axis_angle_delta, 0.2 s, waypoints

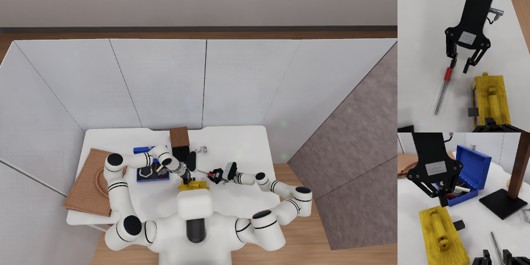R 339 -93 97, 33 69 -64, 90 -44 -1, 24. L 304 23 131, -2 -33 -94, -100 5 0, 0. Camera -106 12 1395, 49 -3 -87, -3 -100 2

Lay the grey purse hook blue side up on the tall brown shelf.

right position: 2.4 0.1 1.0; rotation: 0.15 0.12 -0.98 8.8; gripper: 2.4
left position: 0.0 0.0 0.0; rotation: 0.90 -0.40 -0.17 0.1
